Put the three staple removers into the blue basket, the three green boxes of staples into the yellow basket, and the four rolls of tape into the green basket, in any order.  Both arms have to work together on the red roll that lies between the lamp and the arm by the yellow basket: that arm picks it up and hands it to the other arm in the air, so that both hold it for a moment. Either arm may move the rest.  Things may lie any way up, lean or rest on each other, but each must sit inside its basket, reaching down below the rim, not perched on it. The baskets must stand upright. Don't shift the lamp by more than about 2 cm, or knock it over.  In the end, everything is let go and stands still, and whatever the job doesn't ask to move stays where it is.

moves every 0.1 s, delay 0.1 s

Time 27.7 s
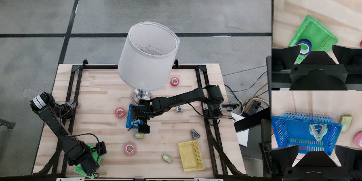C566 R505744312461592501498500400073 L438746263498600500595502530078

L507502513499494499500
L507501513499494499500
L507501513500495499500
L506501513500495499500
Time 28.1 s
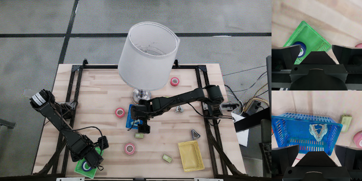C566 R505744312461592501498500400073 L441746268499600499593501538078

L507501513499494500500
L507501513499494500500
L506502512499494499500
L506502513499495499500
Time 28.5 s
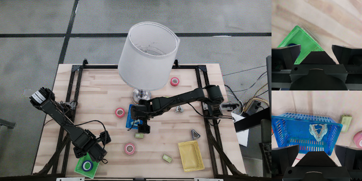C566 R505744312461592501498500400073 L444747274500600499590501545078

L507501513499494499500
L507501513499494500500
L507502513499494499500
L507502513499495499500
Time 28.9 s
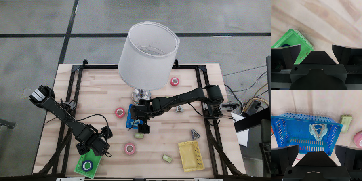C566 R505744312461592501498500400073 L446747279501600497586500552078

L506501513499495499500
L506501513499494500500
L507501513499494500500
L507502513499494499500
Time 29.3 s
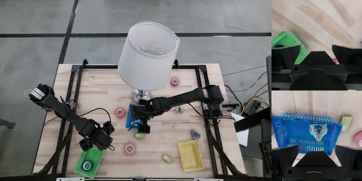C566 R505744312461592501498500400073 L449748284502600497581500558078

L506502512499495499500
L506501513499495499500
L507501513499495499500
L506502513499494500500
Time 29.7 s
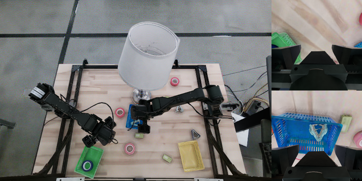C566 R505744312461592501498500400073 L452749289504600496577500564078

L507501513499494500500
L507501513499494499500
L507502513499495499500
L506502513500495499500
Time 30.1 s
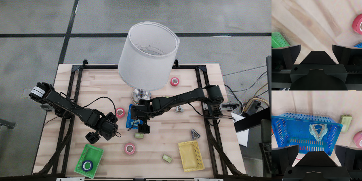C566 R505744312461592501498500400073 L455749294505600495571500570078

L506501513500495499500
L507501513499495499500
L507502513499494500500
L506502513499494500500
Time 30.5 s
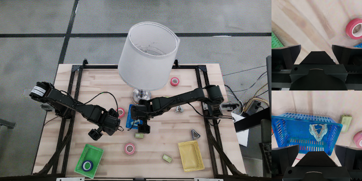C566 R505744312461592501498500400073 L457750299506600495566500575078

L507502513499494499500
L507502513499495499500
L506502513499495500500
L506502512499494500500
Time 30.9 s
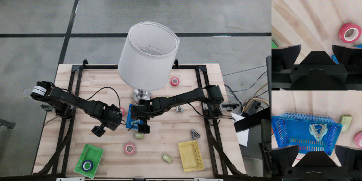C566 R505744312461592501498500400073 L460751304508600494560500580078

L507501512499494499500
L507502513499494499500
L507502513499495499500
L507502512499495499500
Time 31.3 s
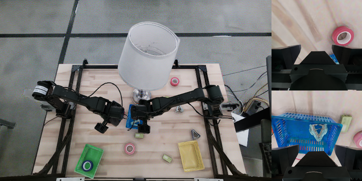C566 R505744312461592501498500400073 L463751309509599494554500584078

L507502513499494499500
L507502513499494499500
L507502512499494500500
L507502512499495499500
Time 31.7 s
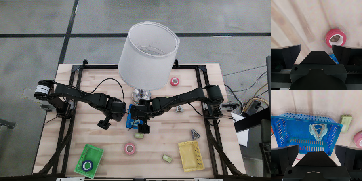C566 R505744312461592501498500400073 L465752315510599494547501588078

L507502512499495499500
L506503512500495500500
L505502508500496500500
L504502507499497499500
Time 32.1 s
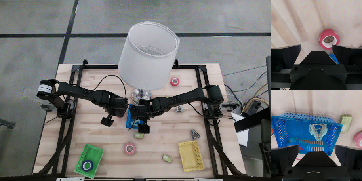C566 R505744312461592501498500400073 L468753319511599494541501591078

L505501507499497499500
L504503508499496500500
L503502505
L502502504
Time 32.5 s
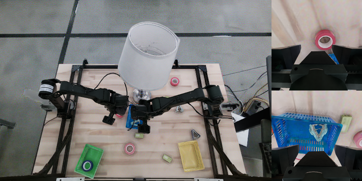C566 R505744312461592501498500400073 L469754322512599493537502593078

L503501504500498499500
L504502506
L503502505500498500500
L502502504
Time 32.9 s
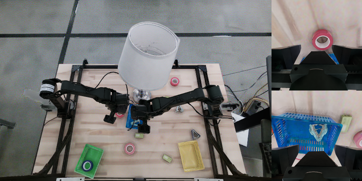C566 R505744312461592501498500400073 L471755324513599493535502594078

L503502503499498500500
L502502503
L502502503
L502502503500499499500
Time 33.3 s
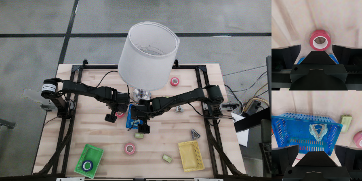C566 R505744312461592501498500400073 L471756325512599493533502594078

L502502503
L502502503
L502502503
L501501502
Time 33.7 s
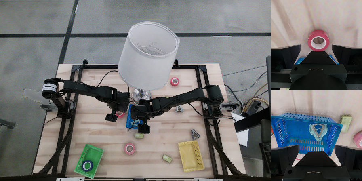C566 R505744312461592501498500400073 L472757326513599493532502595078

L501502501
L501503500
L501504501500499500500
L501504501
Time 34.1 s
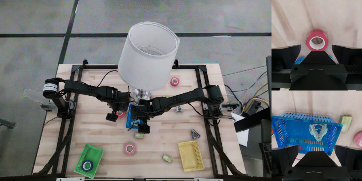C566 R505744312461592501498500400073 L472757327513599494532502595078

L501503501
hold
hold
hold
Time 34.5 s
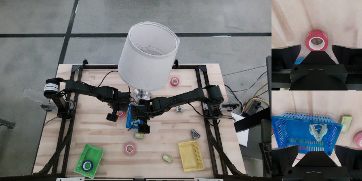C566 R505744312461592501498500400073 L473758327513599494532502595078

hold
L500502500
L500504500
L500508500
L500510500
L500511500
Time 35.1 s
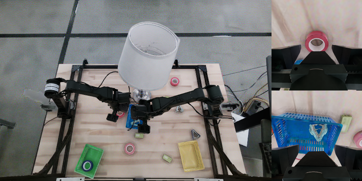C566 R505744312461592501498500400073 L473760327513599494532502595078

L501511501
L501510500500500500460
L501508500500500500460
L500504500500500500460
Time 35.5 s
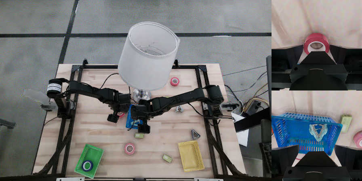C566 R505744312461592501498500400073 L473764327513599494532502595062

L500501500500500500460
L499501500500500500460
L500501500500500500460
L499498500
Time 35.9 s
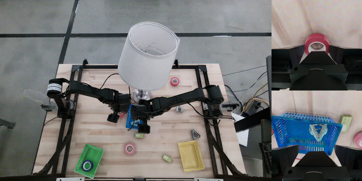C566 R505744312461592501498500400073 L473765327513599494532502595058

L499496500
L500491500
L499487500
L499485500
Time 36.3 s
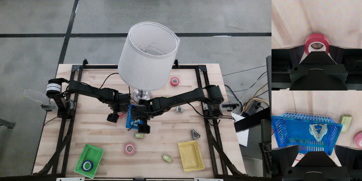C566 R505744312461592501498500400073 L473763327513599493532502595058

L499485499
L499485498
L498485498
L497486497
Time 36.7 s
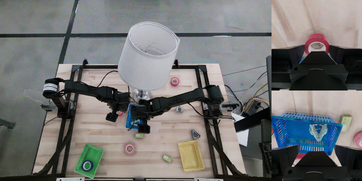C566 R505744312461592501498500400073 L472757326513599493532502595058

L498486496
L498487495
L497487494
L496487494
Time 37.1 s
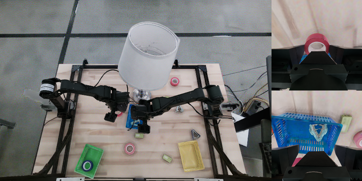C566 R505744312461592501498500400073 L471752324513599493532502595058

L497487494
L497488493
L497488493
L496489492
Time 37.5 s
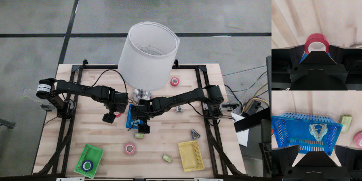C566 R505744312461592501498500400073 L470747322513599493532502595058

L496489492
L497491493
L498493494
L499496497
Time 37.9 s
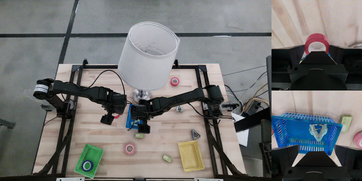C566 R505744312461592501498500400073 L468744319513599493532502595058

L500498499
hold
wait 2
L500499496500502500490
L498500483500508501490
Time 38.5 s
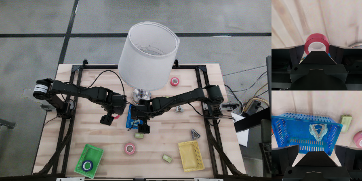C566 R505744312461592501498500400073 L468743318513599493532502595058

L495501466501516501490
L490503451502524502490
L484504441503530503490
L477504435503534504490
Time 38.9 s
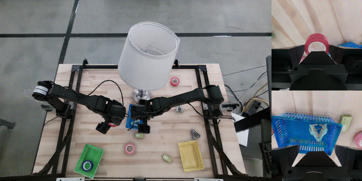C566 R505744312461592501498500400073 L465744303509599492554501584058

L469504433503537503490
L463504436503537503490
L458505442504536503490
L457504451504533502490
